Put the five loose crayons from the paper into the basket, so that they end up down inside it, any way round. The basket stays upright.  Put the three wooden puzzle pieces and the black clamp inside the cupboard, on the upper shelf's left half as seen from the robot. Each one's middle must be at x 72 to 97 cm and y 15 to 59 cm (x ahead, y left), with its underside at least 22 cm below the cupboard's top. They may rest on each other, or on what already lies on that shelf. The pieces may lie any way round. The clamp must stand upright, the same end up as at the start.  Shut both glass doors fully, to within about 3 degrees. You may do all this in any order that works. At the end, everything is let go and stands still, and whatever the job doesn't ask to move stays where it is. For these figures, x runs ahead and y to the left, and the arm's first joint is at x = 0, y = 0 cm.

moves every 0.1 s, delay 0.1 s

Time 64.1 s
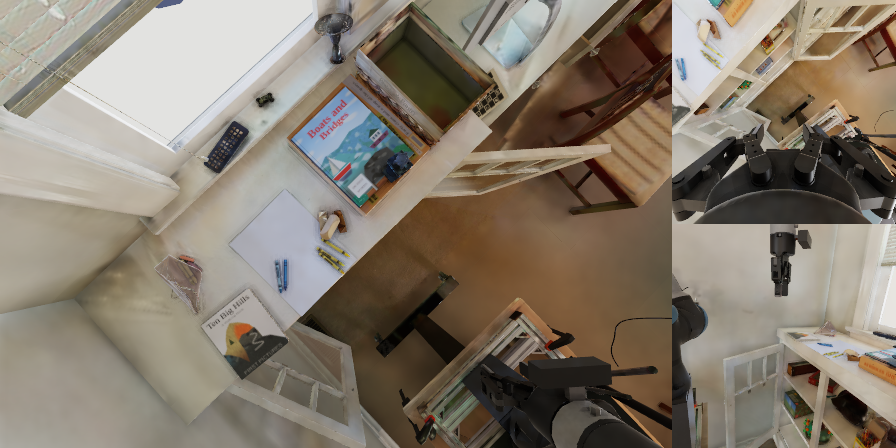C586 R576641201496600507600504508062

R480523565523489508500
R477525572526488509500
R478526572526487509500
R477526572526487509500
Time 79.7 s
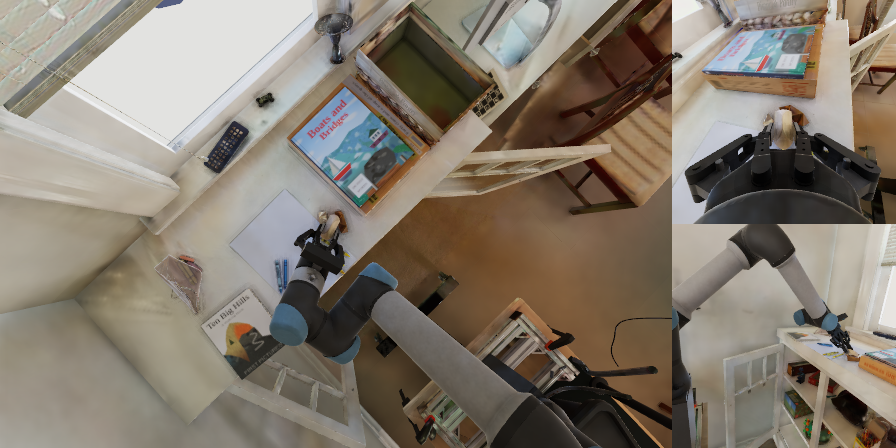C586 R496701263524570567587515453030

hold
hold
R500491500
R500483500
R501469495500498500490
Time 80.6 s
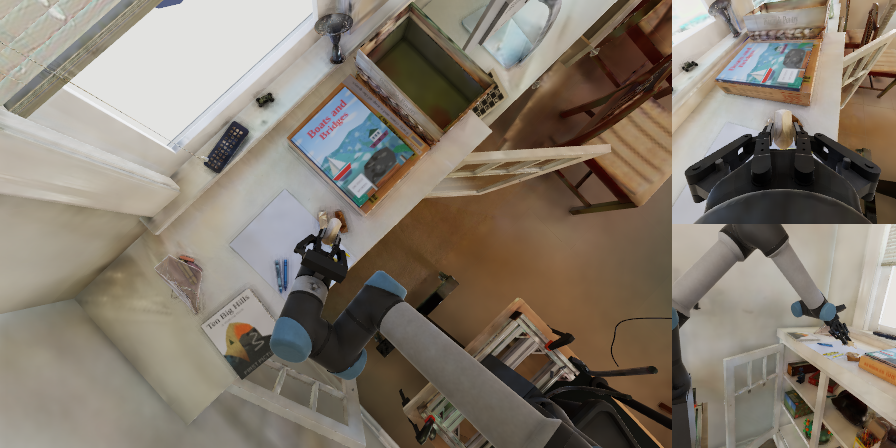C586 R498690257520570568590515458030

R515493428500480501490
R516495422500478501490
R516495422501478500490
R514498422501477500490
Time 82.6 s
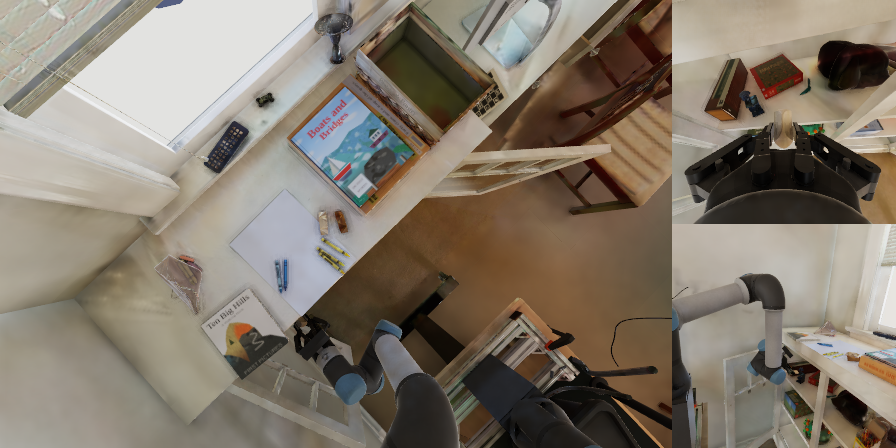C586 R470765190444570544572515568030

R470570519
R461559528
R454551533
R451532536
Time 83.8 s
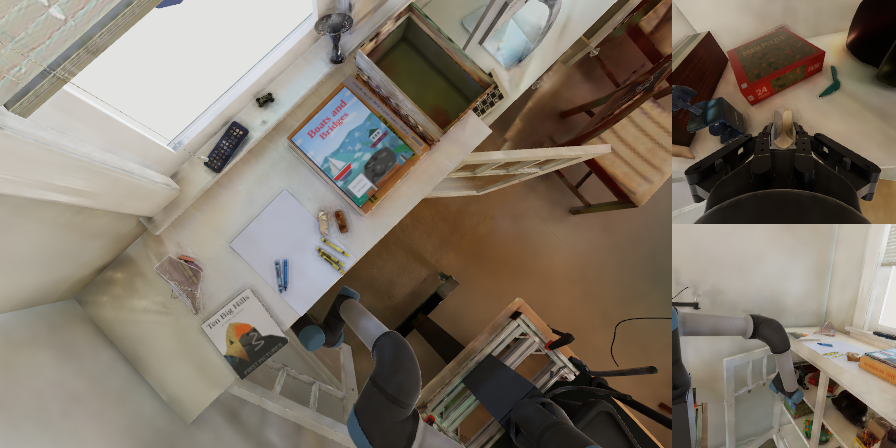C586 R441800210444570543572515568030

hold
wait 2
R500500500500500500514
R500500500500500500514
R500500500500500500514
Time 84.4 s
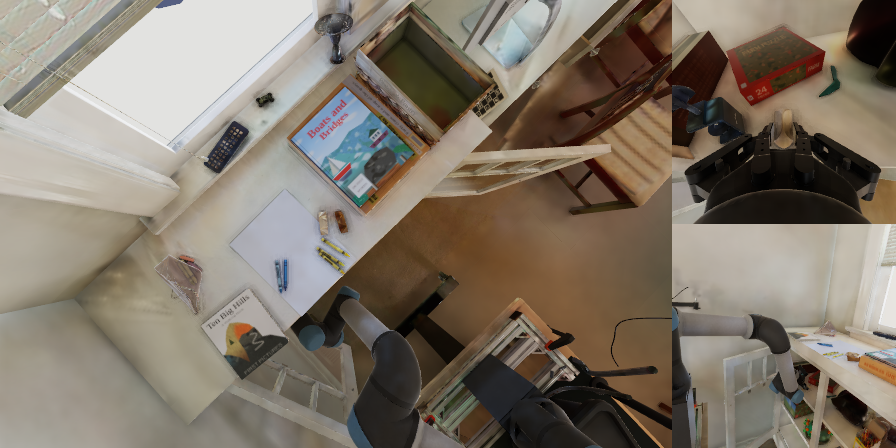C586 R441801210444570543572515568032

R500500500500500500509
hold
hold
hold
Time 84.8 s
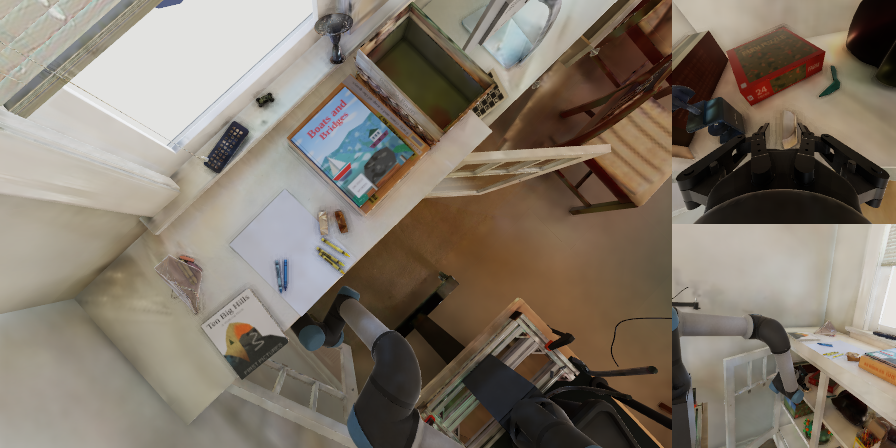C586 R441801210444570543572515568043

R502492497
R505484494
R513474487
R519468482
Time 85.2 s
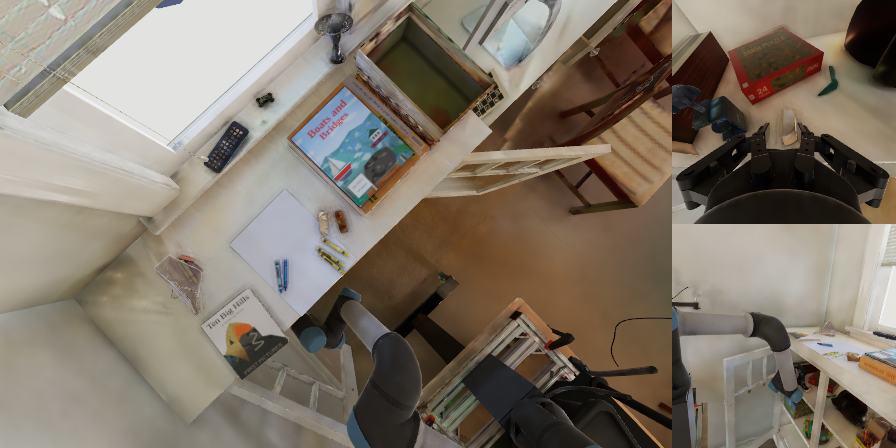C586 R443798209444571543572515568043

R532470473
R540475469
R544463468500500501540
R541447471500500501540
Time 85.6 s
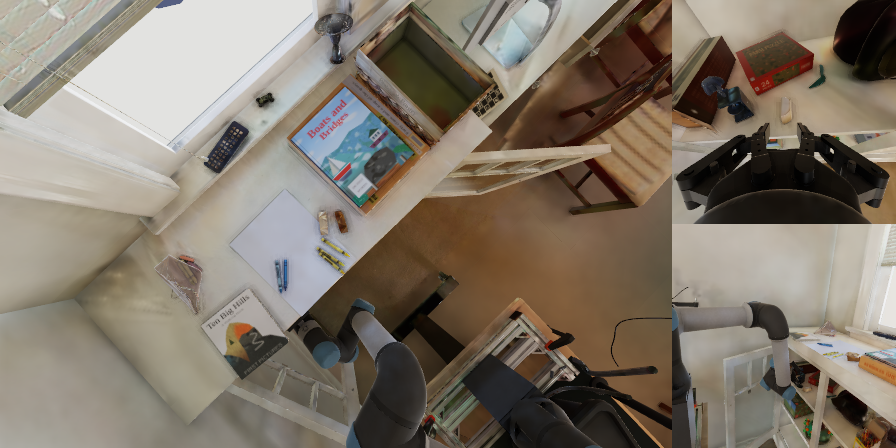C586 R456790199444571543572515568043

R533429478501500501540
R526424483501500501529
R522419488501501501517
R523419490500501501506
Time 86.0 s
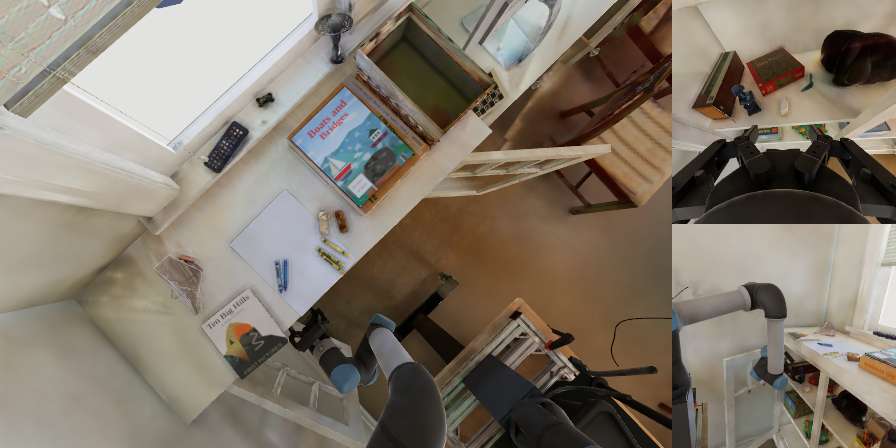C586 R469767191444571543572514568082

R525420495501503501500
R527420499501505500500
R530422506501508499500
R532423511501509498500
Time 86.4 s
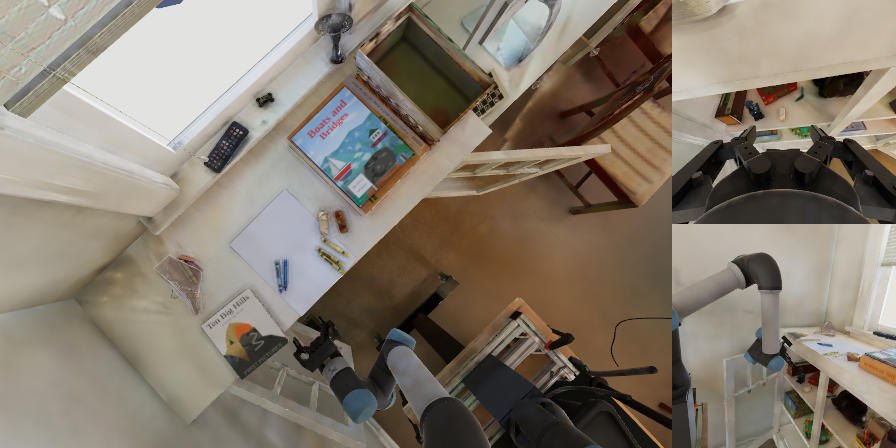C586 R479740189447571546574514565085

R533424516502511498500
R534425517502511498500
R534427521502512498500
R534429525502512498500
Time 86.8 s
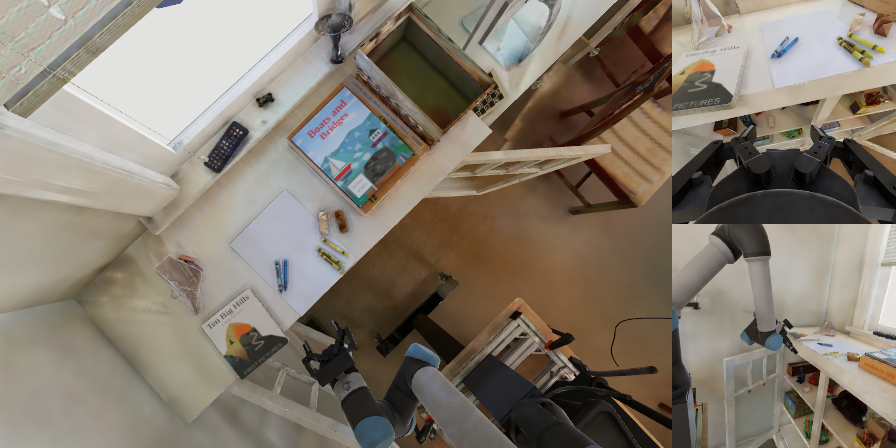C586 R491714194456572554583510555085

R527444541502513498500
R522458553502514498500
R513479569502513498500
R507490576502513498500
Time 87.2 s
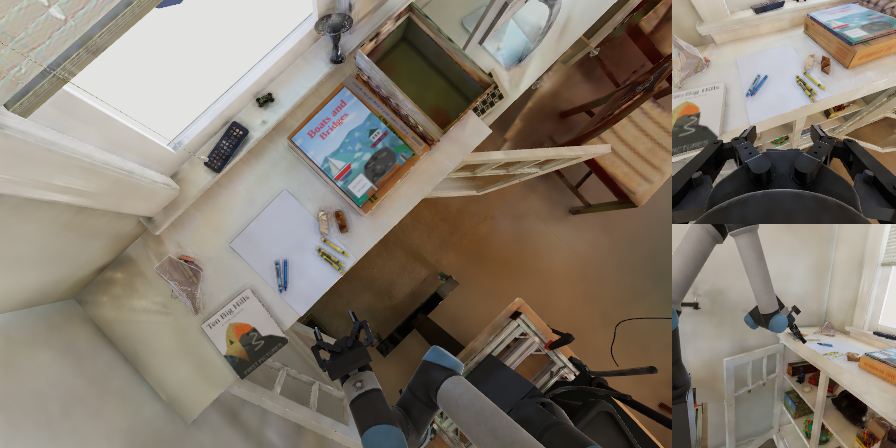C586 R500696210467572561591506542085

R502500581502512498500
R501502581502512498500
R501503573502510498500
R502503566501509498500
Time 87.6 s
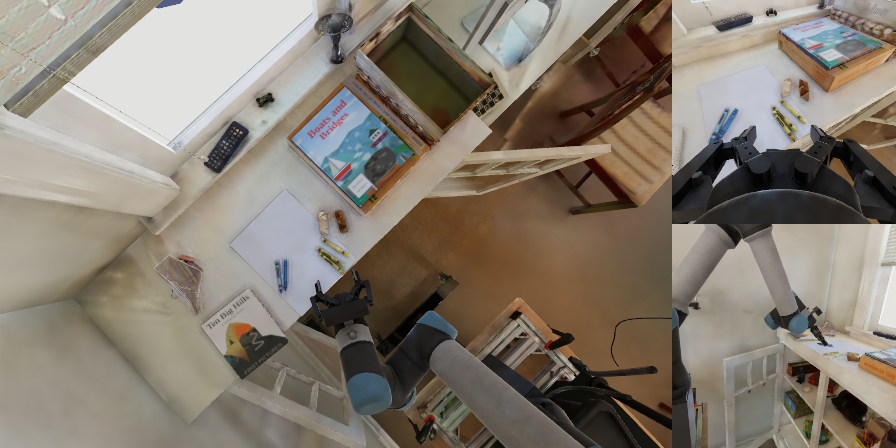C586 R501696238479571567596502528085

R501502547501507498500
R501501534501505499500
R501500516
R501500508
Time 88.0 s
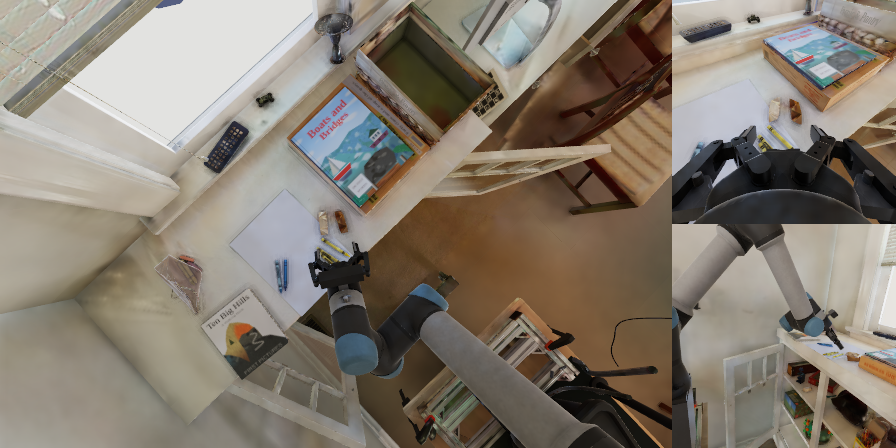C586 R501696254486570569598500520085

hold
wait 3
R499502506
R498505512
R497512522499501500500
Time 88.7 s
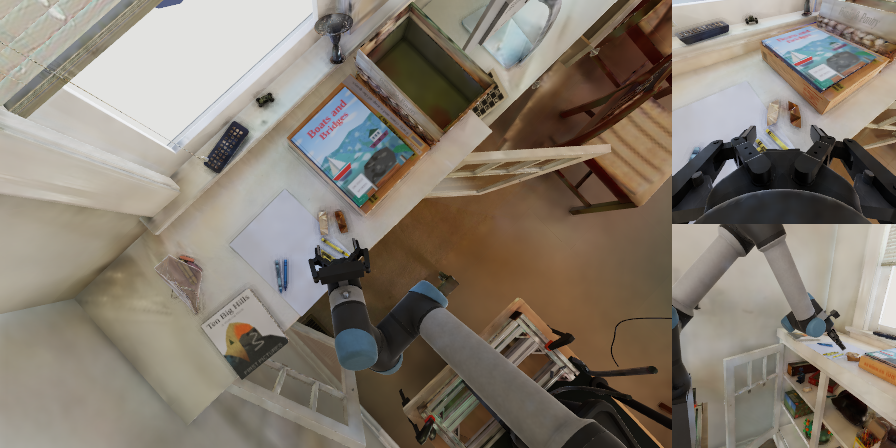C586 R501697256486570570598500520085

R495516529
R495517528
R496515523
R498512516
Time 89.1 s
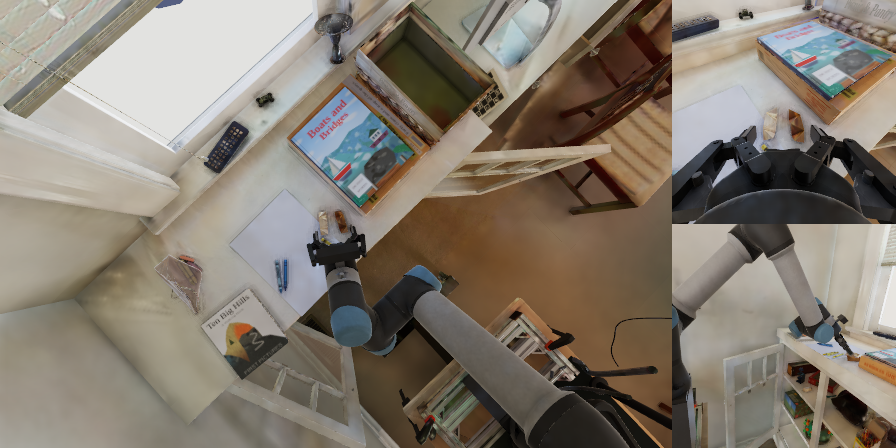C586 R499702265487571569598500519085

R498511513
R498507508
R498504505
R499501502500500500460
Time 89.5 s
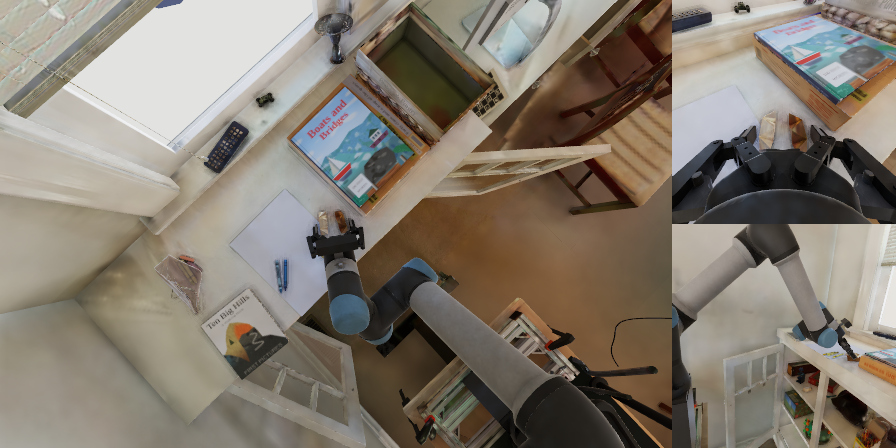C586 R499706269487571569598500519085

R500501501500500500460
R500500500500500500460
R500500500500500500460
R500500500500500500460
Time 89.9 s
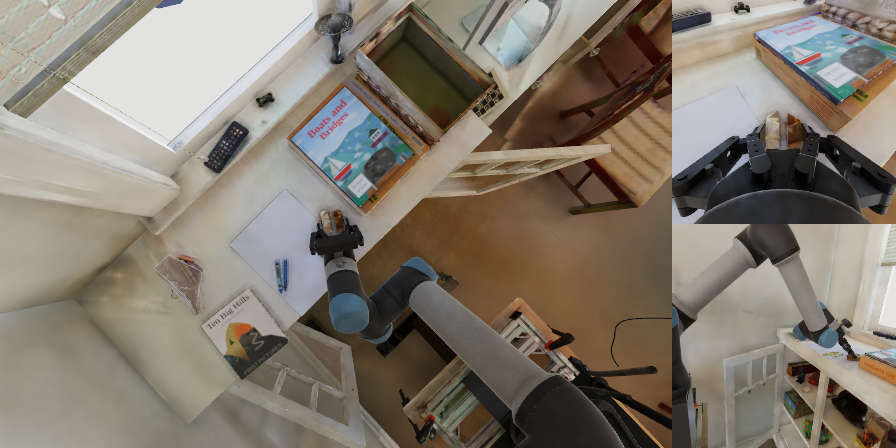C586 R499706270487571569598500519049

R500500500500500500460
R500500500500500500461
R500500500500500500461
R500500500500500500461
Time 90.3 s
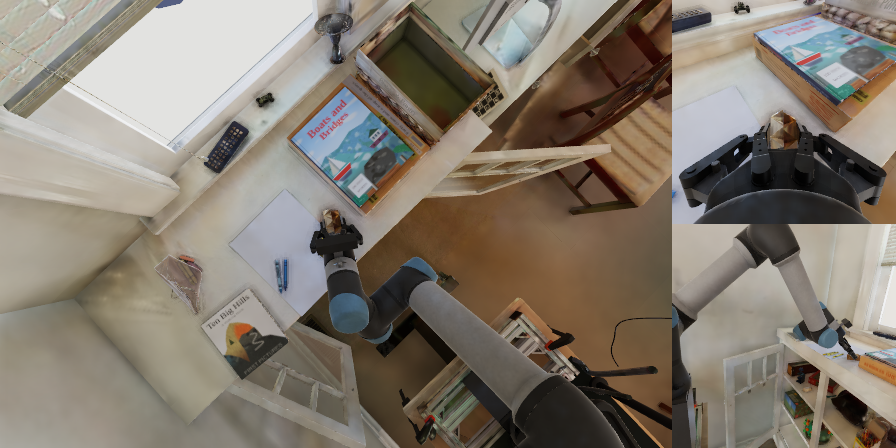C586 R498706270487571569598500519039

hold
R500492500
R500483500
R501469494
R503460489500499500490
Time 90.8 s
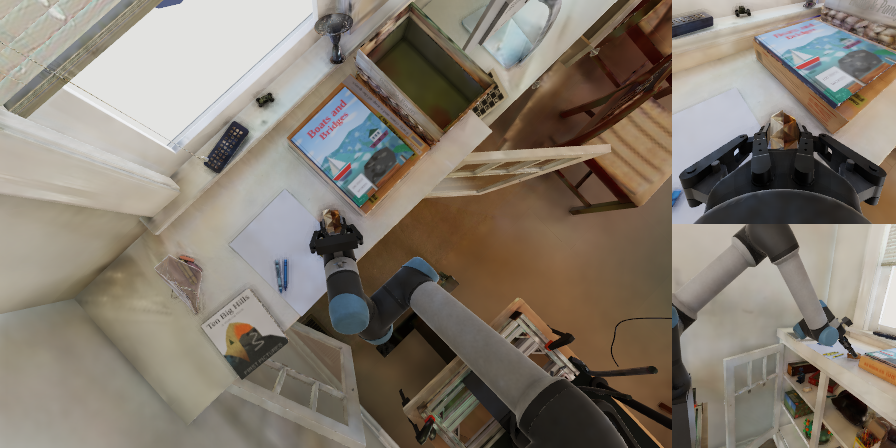C586 R499703270487571569598500519039

R510466470501496500490
R515476455501494500490
R521487436501491500490
R522488430500490501490
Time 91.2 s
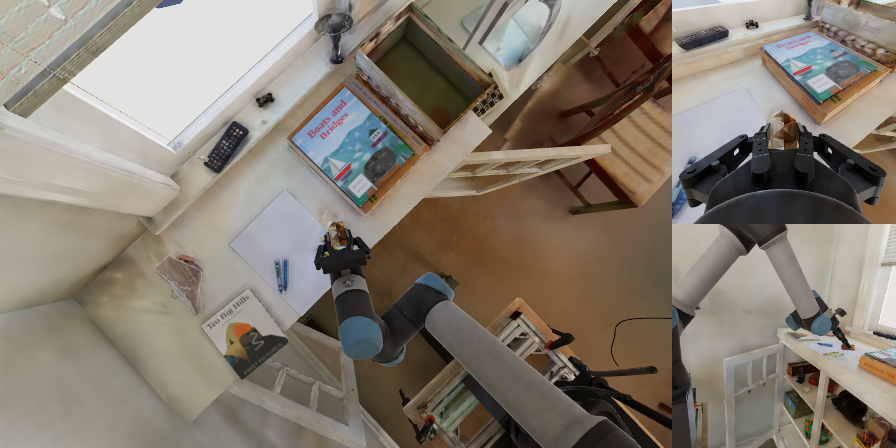C586 R503693258484571568597499524039

R524490424500489501490
R524489423500490501490
R522493424501489500490
R520497425501489500490
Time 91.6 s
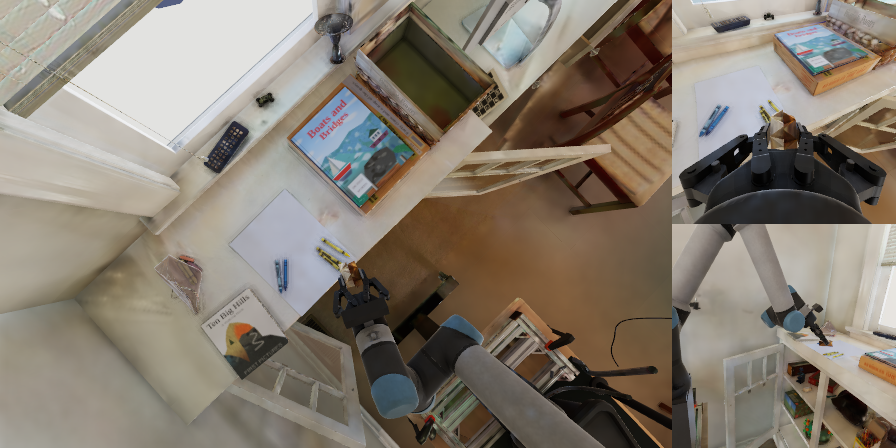C586 R512691232475571566593500536039

R508514436501488500490
R498526446500489501490
R481547464500488501490
R473559473500489500490
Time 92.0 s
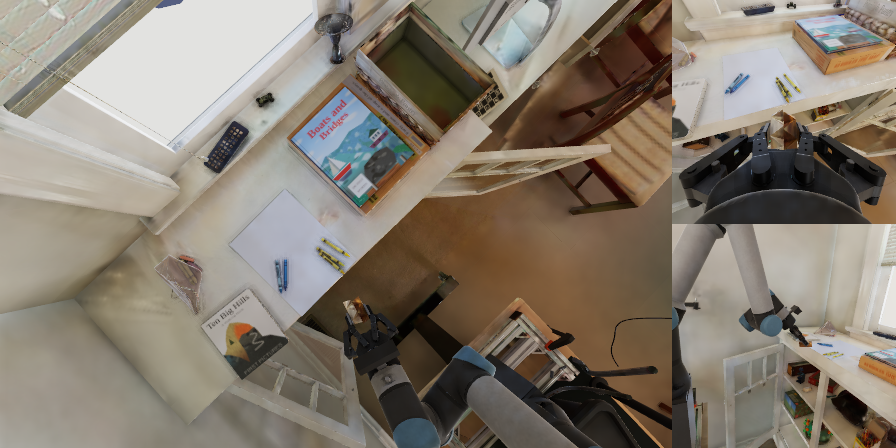C586 R514697210466571562587500548039

R465569482500489500490
R464569484500490500490
R463570487500490500490
R464570489501490500490
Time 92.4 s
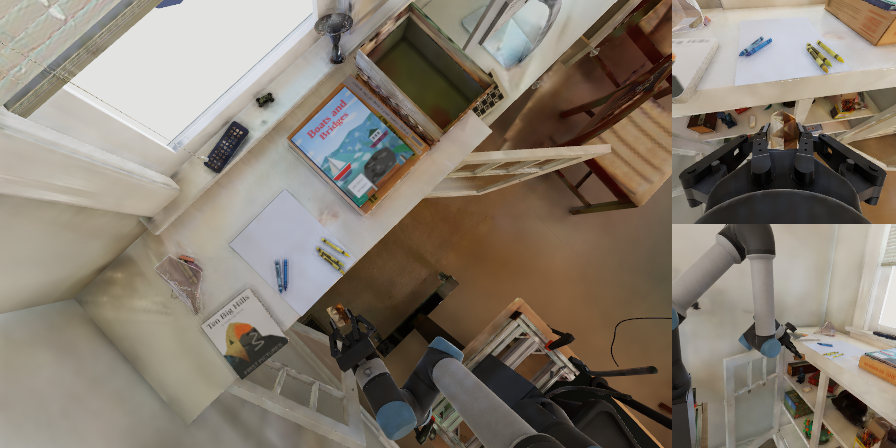C586 R502721203458571557580500560039

R465571493501491500490
R467572496500493500490
R469573503500495500490
R471573507500497500490
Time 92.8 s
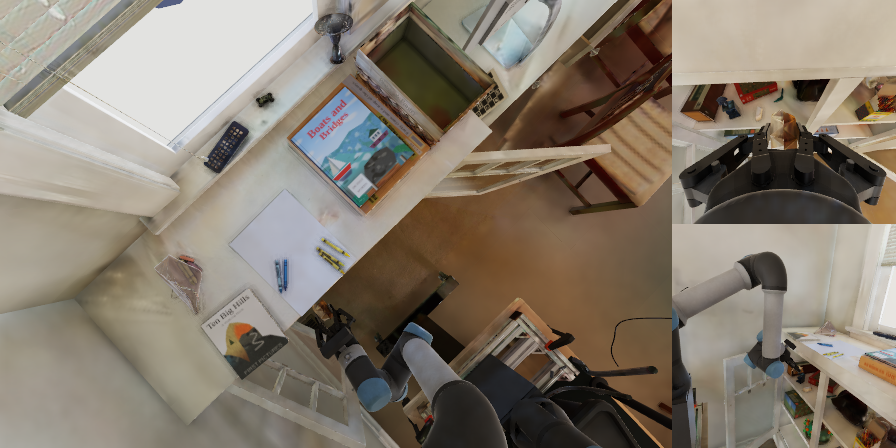C586 R490747201453571552574499567039

R472574511
R473573513
R470571518
R467568522
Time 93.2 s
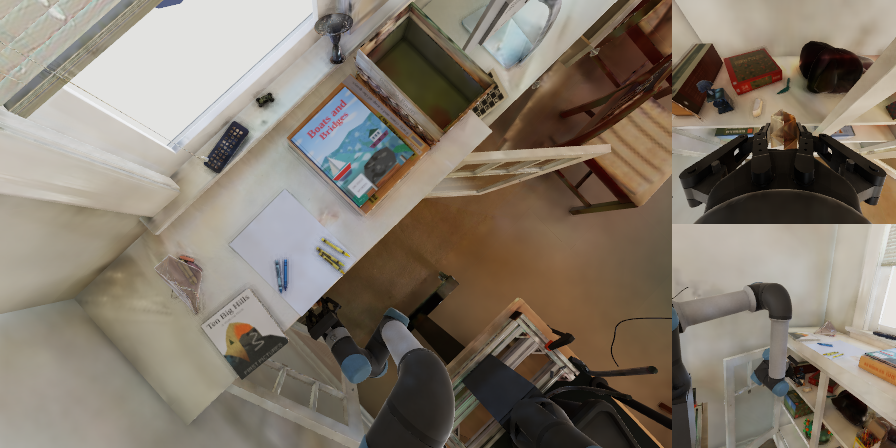C586 R480774205452571552573499569039

R458556530
R451545537
R450528539
R455519536
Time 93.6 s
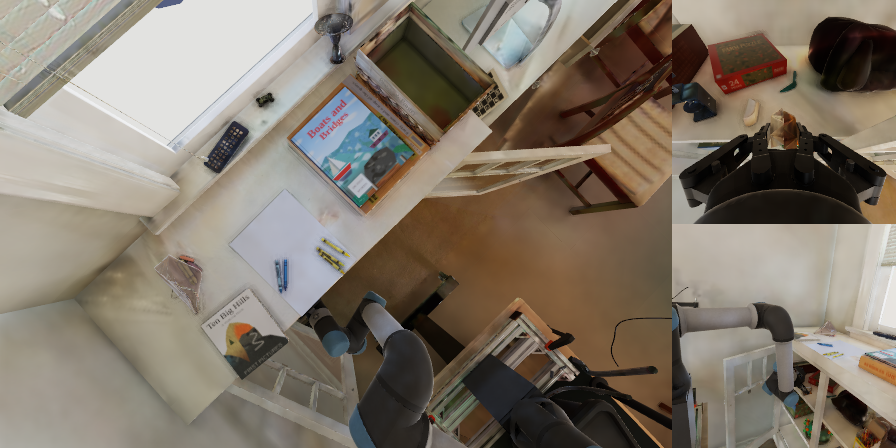C586 R464793216452571552573499569039

R470514525
R481514516
R493515507
R496514503
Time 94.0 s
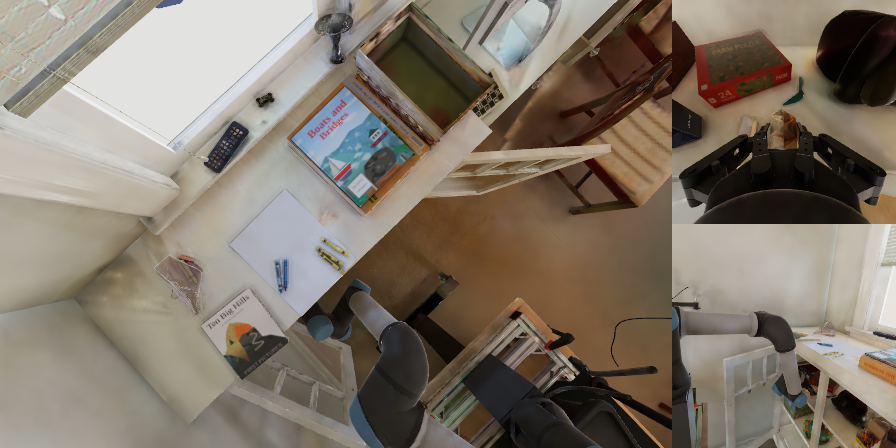C586 R453799225452571552573499569039

R500510501
R500504500
hold
hold
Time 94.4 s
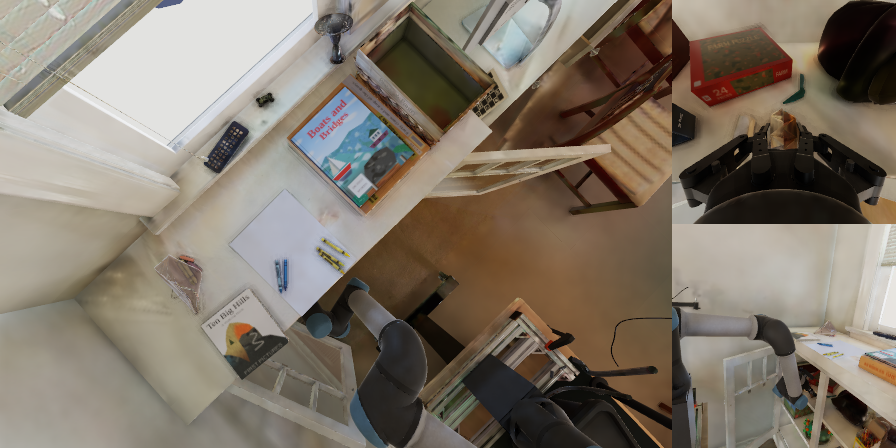C586 R453802226452571552573499569039

hold
R500500500500500500514
R500500500500500500514
R500500500500500500514
R500500500500500500511
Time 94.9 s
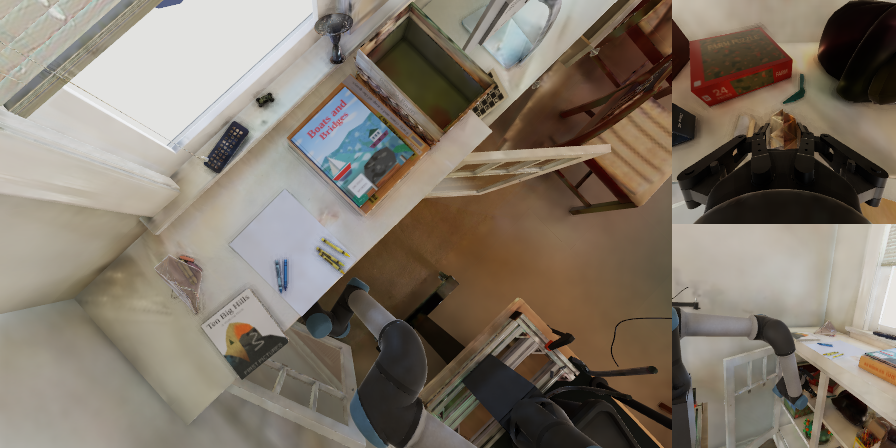C586 R453802226452571552573499569047

hold
hold
R503492497
R505485495
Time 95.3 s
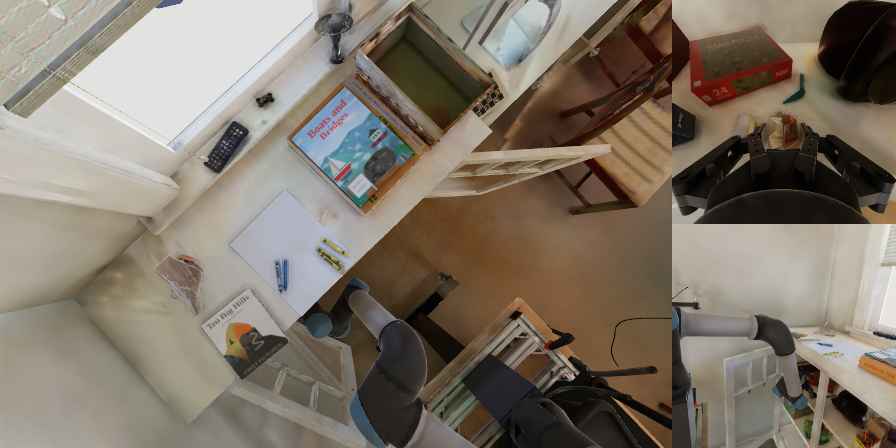C586 R453802225452571551573499569053

R514474487
R519467482
R534469470
R542473464
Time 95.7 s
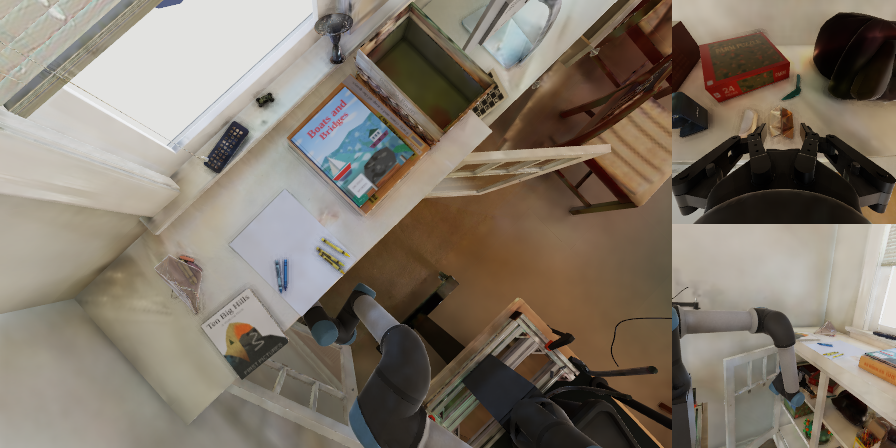C586 R460794220452571551573499569053

R545467457500500501460
R540454456500500501460
R528439459500500501460
R520432463501500501464
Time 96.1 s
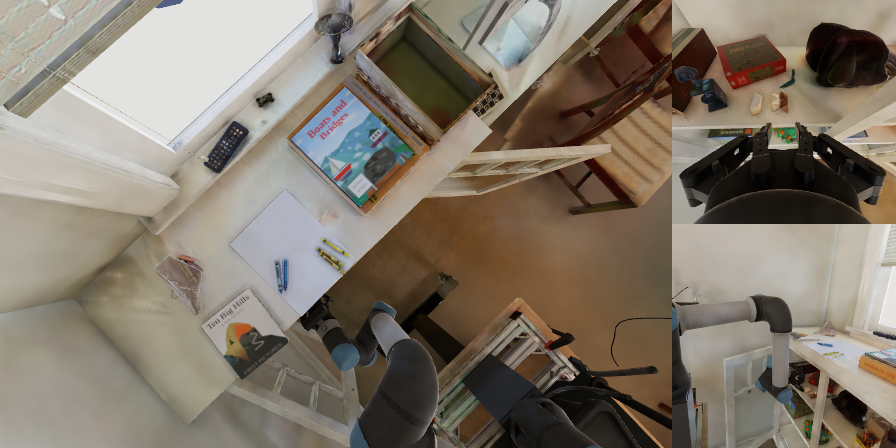C586 R476782205452572551572499569031

R513428464500501501478
R511428462500502501489
R508430457498504500500
R506433454497505499500
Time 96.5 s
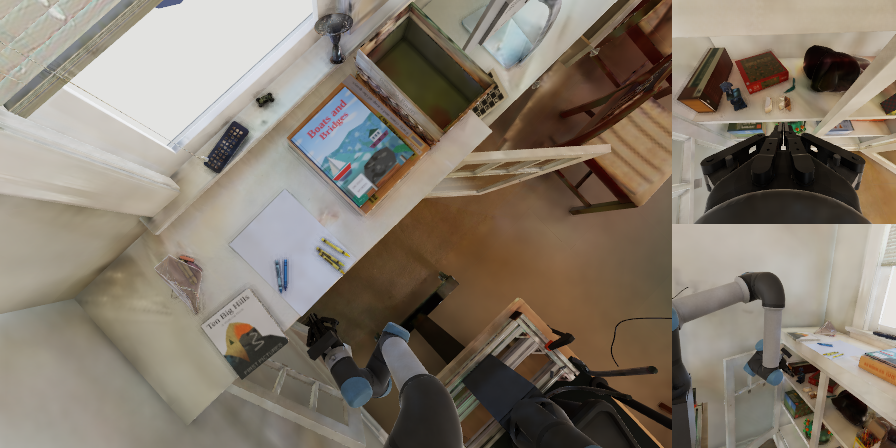C586 R482758191453572551574500568002

R504437449495507497500
R502439447494508497498
R501440445494509497498
R501441444494510497498
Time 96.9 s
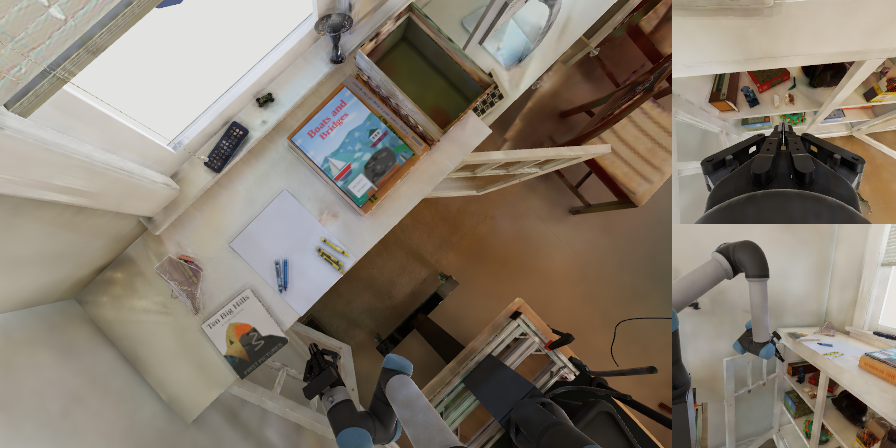C586 R484737173461577550579501561002

R501448439494510497498
R500454434493510497498
R498470428493510497498
R495479424493510497498
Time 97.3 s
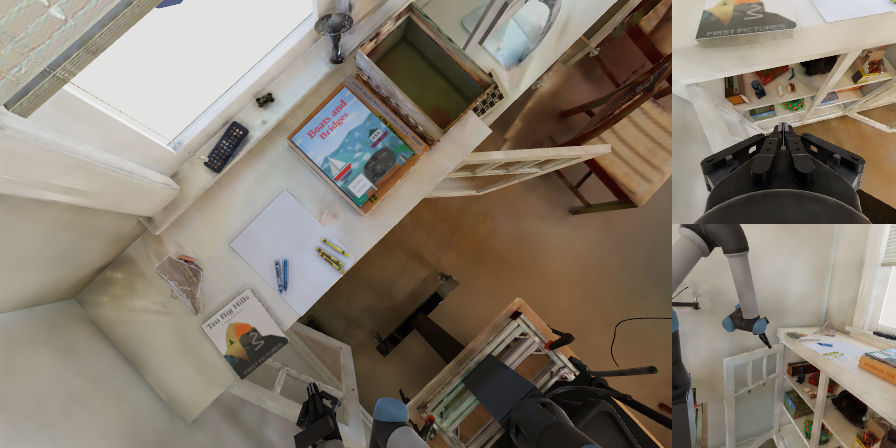C586 R485720150471583548586501551002

R494492421494510497498
R494496421494509498498
R494502424494509498498
R494506427494509498498
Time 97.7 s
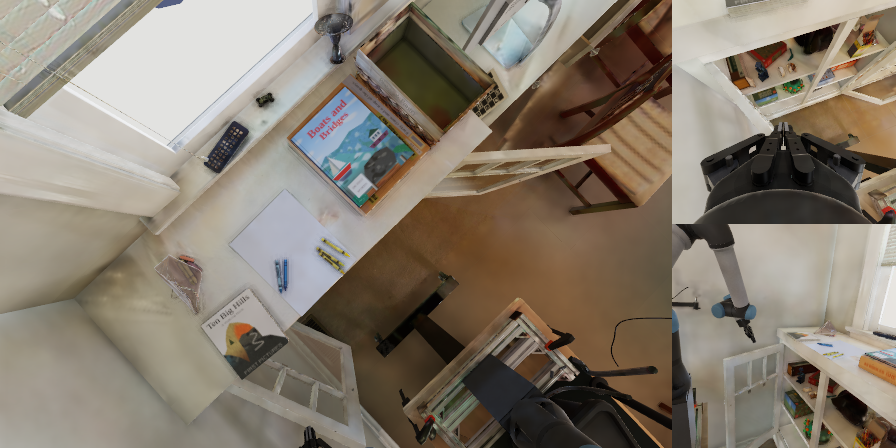C586 R483718122480588544592501540002

R495521444495507498498
R496535458497505498498
R498549479
R499554489
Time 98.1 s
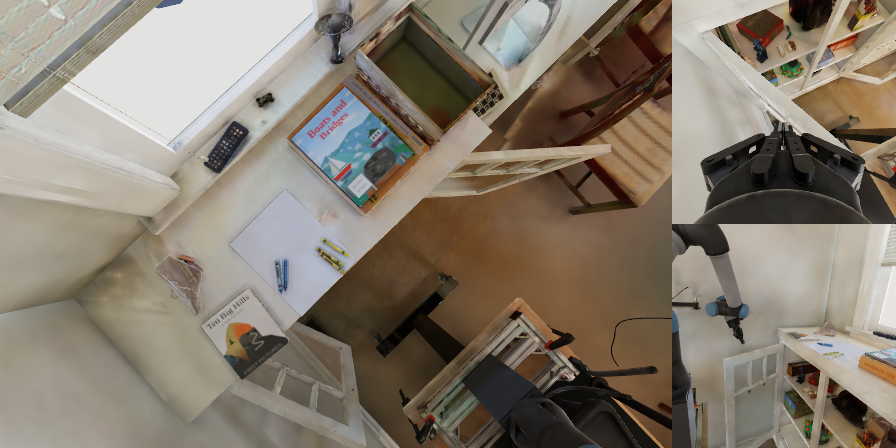C586 R482726103486590541595500532002

R500545498
R499532499
R498514499
R499506499
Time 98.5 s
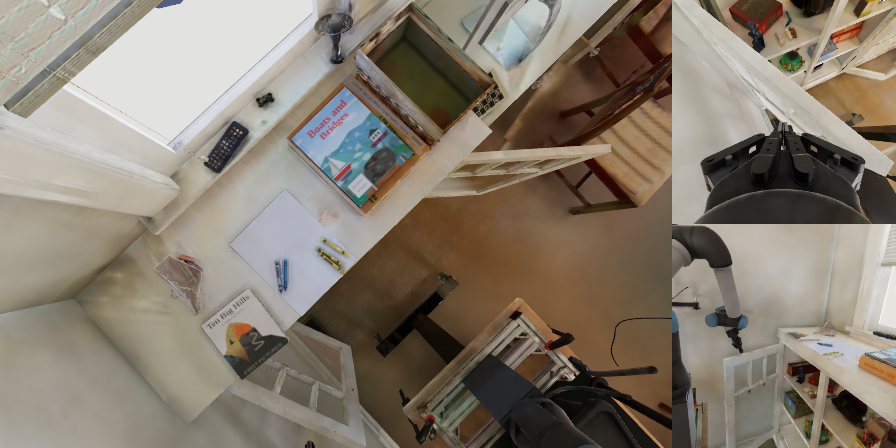C586 R482741102487590541595499532002

hold
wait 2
R502499506
R505499512500499501498
R508499519
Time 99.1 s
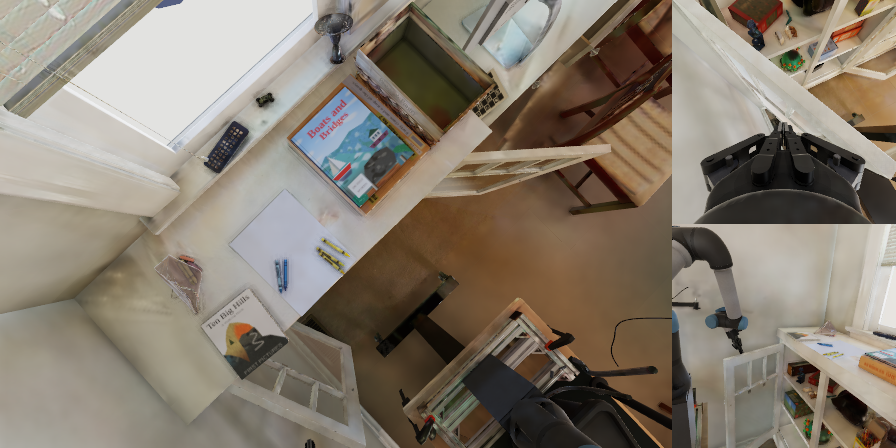C586 R483742103487590541595500532002

R508499521501498501498
R509498523
R509497523502498501498
R510496526503498502498
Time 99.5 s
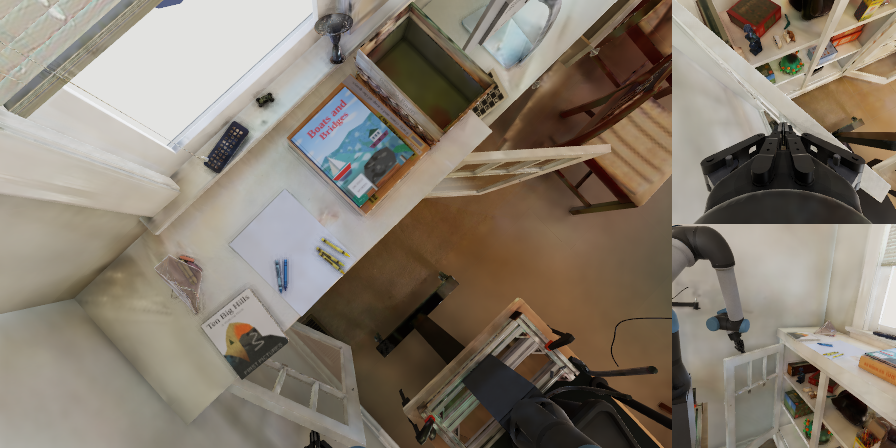C586 R486742110485590541594500534002

R510497528504497502498
R511497536505496502498
R512497541506495502498
R512497551508494504498
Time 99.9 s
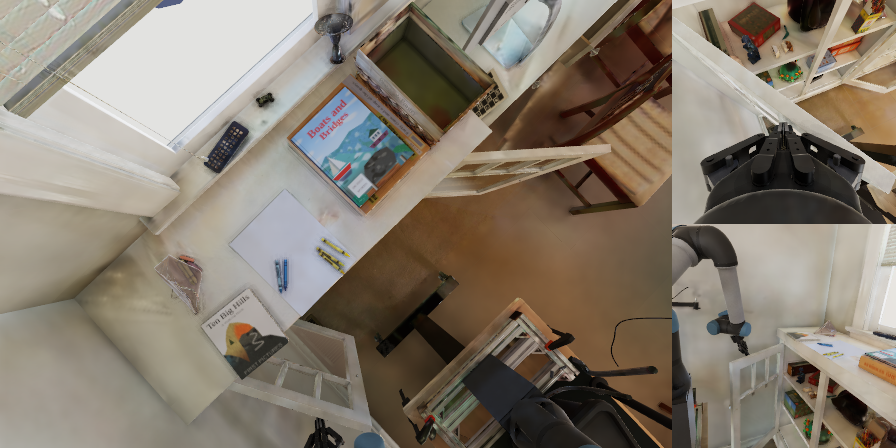C586 R490742121482588545593500538002

R512498556509494504498
R509500561509493504498
R507500561509493504498
R502501561509493504498
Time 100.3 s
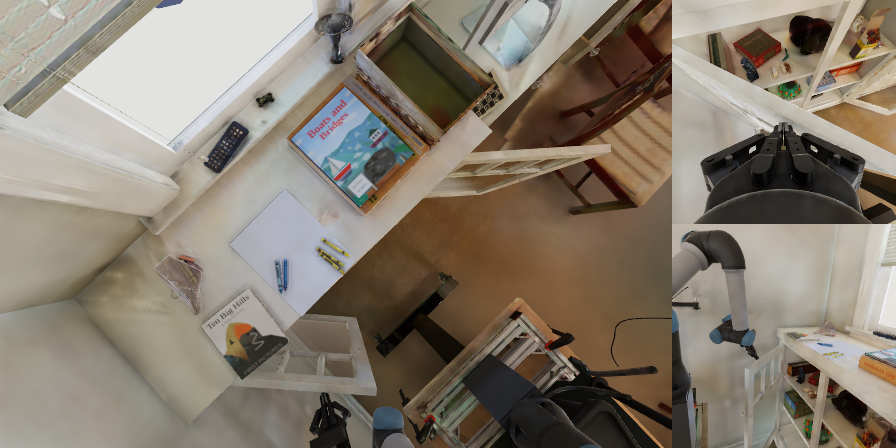C586 R493742140473581552589501545002

R500501561509493504498
R495502561509493504498
R493502560508493504498
R488502559508493505498
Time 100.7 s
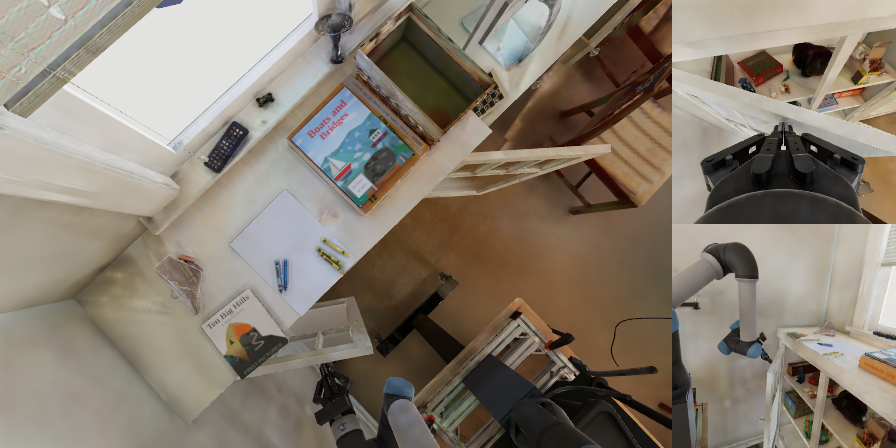C586 R492742162463573557585501553002

R485501557508493505498
R482501552508493505498
R482501548507494504498
R482501540505495504498
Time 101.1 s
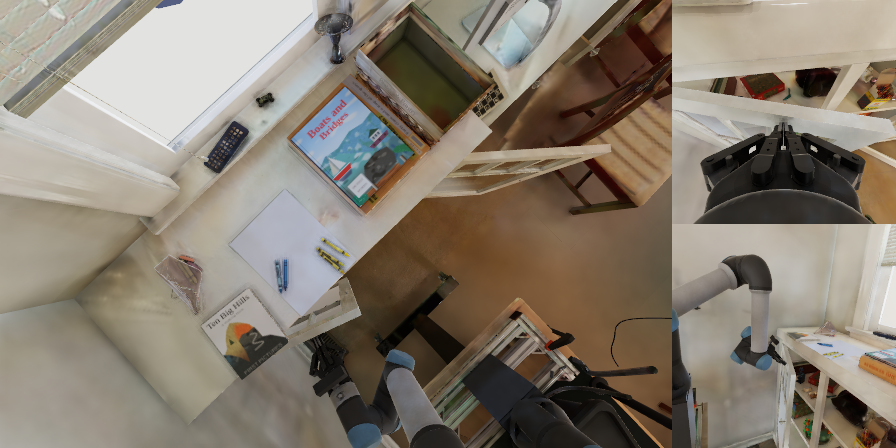C586 R486742181454565560579500561002

R483501535505496504498
R484500527504496503498
R486501525504497502498
R487500521503497502498
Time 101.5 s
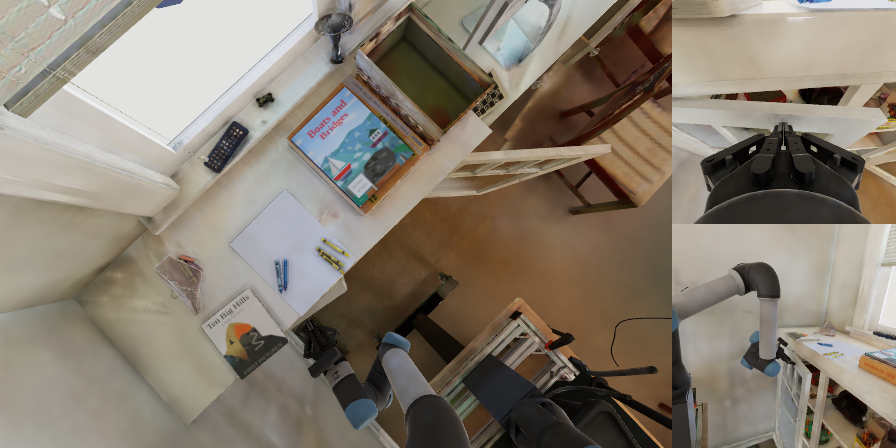C586 R480742193447559561576500565002

R487501520503498502498
R489500516502498502498
R490501514502498502498
R493501512
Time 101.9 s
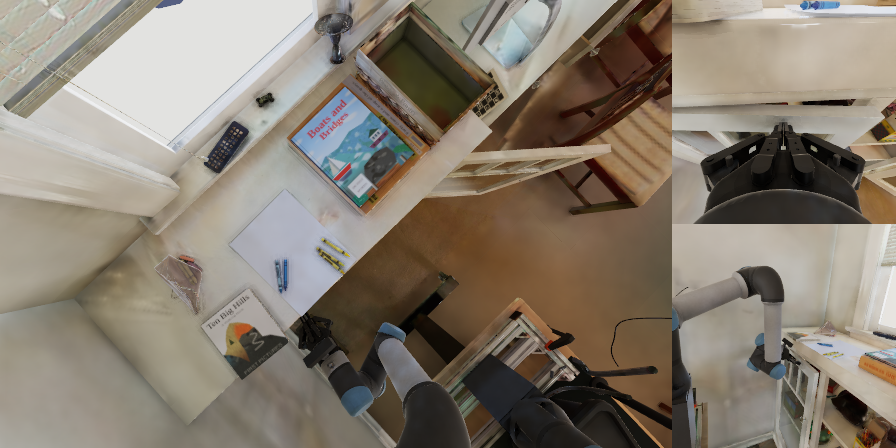C586 R475742200444556561574500567002

R493501511502498501498
R496500507
R498501503
hold
